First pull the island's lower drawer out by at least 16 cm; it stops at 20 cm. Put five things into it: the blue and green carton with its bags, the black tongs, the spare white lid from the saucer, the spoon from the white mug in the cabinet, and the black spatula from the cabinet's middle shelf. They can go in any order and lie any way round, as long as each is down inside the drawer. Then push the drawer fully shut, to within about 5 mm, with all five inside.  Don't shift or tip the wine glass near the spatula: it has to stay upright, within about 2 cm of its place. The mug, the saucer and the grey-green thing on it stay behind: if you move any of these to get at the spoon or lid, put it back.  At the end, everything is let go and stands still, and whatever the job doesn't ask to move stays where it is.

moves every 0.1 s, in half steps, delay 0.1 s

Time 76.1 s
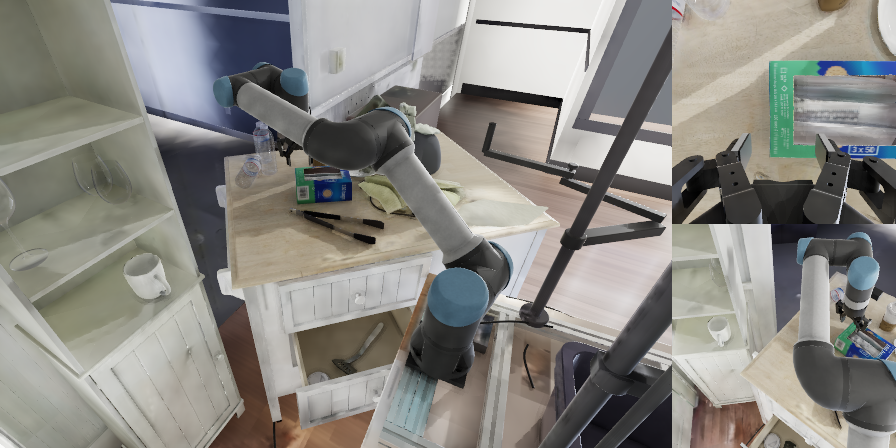C537 R474642524498598521599500512058

hold
hold
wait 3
R499508504
R500518510
R496542525
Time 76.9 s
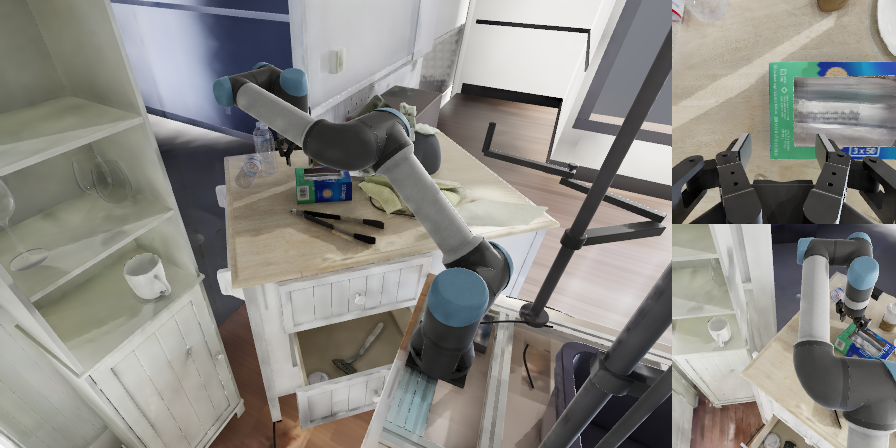C537 R473643524498598521599500511058

R494562538
R493574542
R493580542
R494576534
R495570526
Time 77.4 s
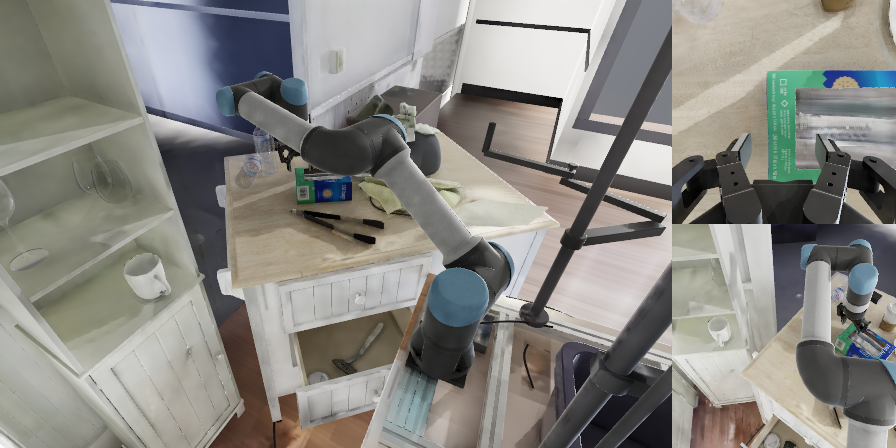C537 R473651529498598521599500511058

R497556518
R499544512
R500530507
R499520504
R499512502
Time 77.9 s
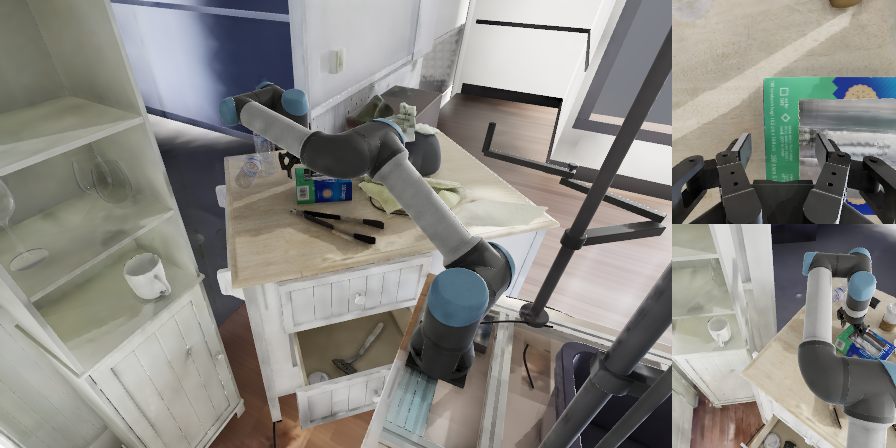C537 R472659532498598521599500511058

R500508500
R500506500
R500504500
hold
hold
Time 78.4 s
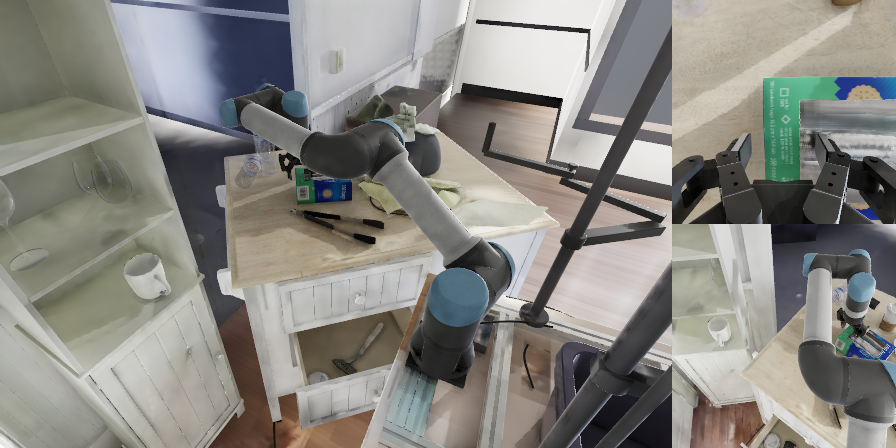C537 R472660532498598521599500511058

hold
R500500500498500499460
R500500500498500499460
R500500500498500499460
hold
R500498500500500500460
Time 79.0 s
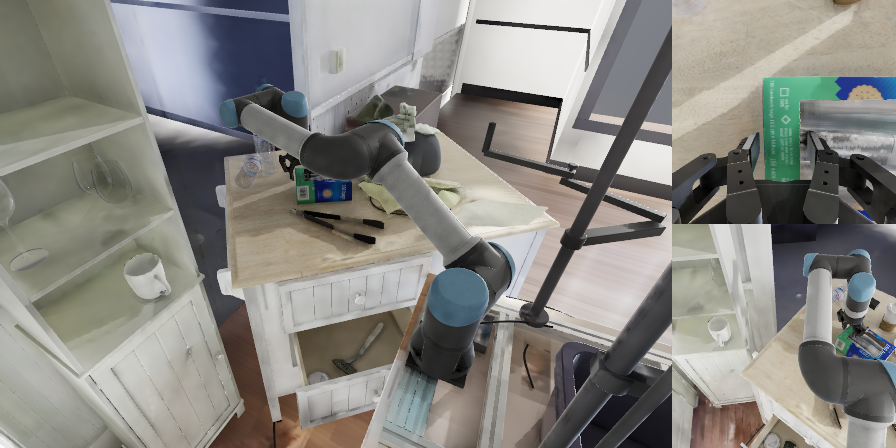C537 R472660532498598520599499511029

R500498500500500500470
R500498500500500500470
R500498500500500500470
hold
hold
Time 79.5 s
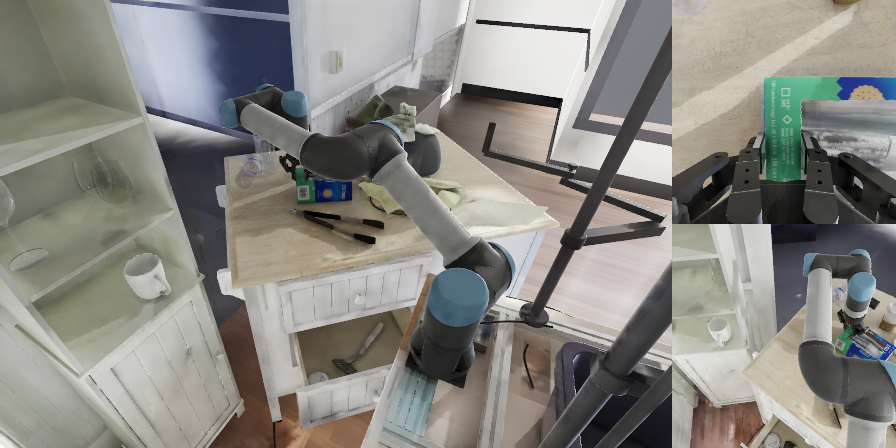C537 R472660532498598520599499511030

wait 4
R501488496
R502474491
R504440478
R508408466
R511388430502498501490
R514380397
R513400351502494501490
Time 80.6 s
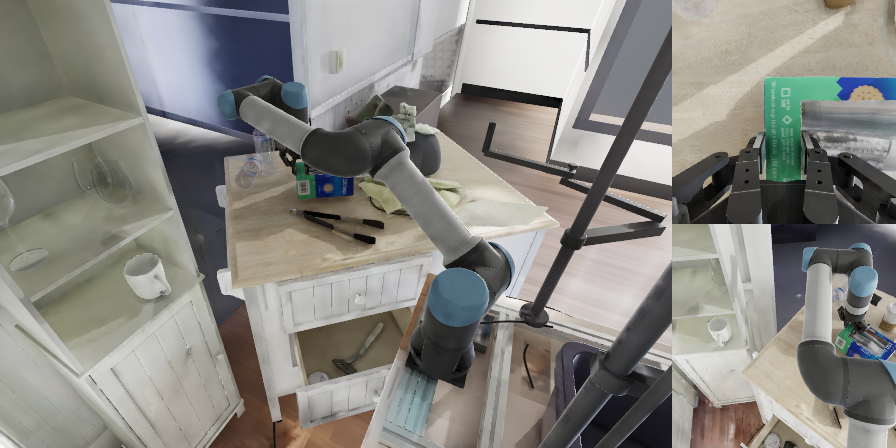C537 R473650527498598520599499511030

R513422319500492500490
R513444293500490500490
R514460279500490500490
R515470270500490500490
R517474268502490501490
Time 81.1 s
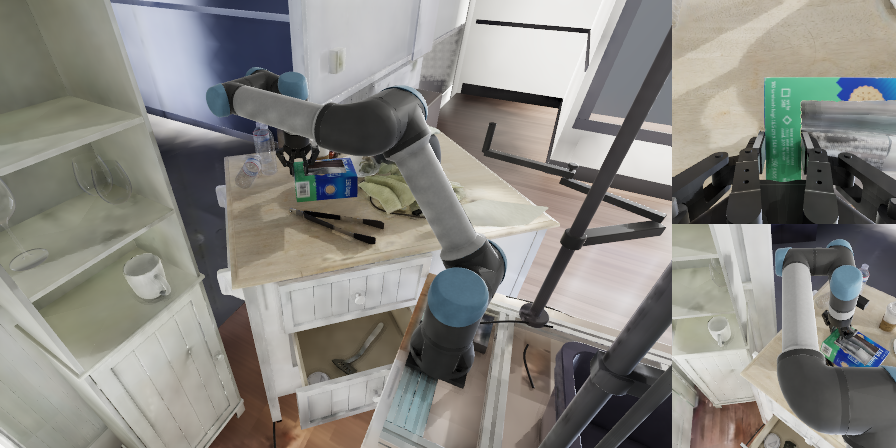C537 R475640502498598520599499515030

R518480267502490501490
R519484265502490501490
R521488266502492501490
R522492267500492500490
R524498269500492500490
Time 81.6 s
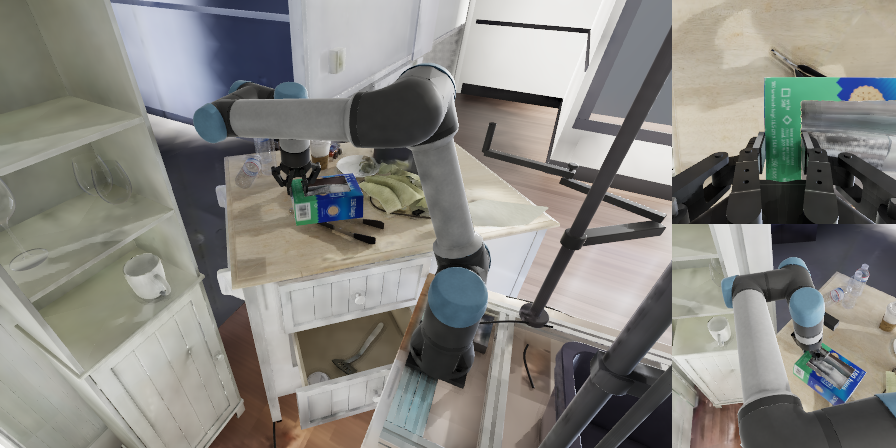C537 R477637466496598520598499520030

R524502269500492500490
R527506268500492500490
R527508268502492501490
R526534278502492501490
R525558287502494501490
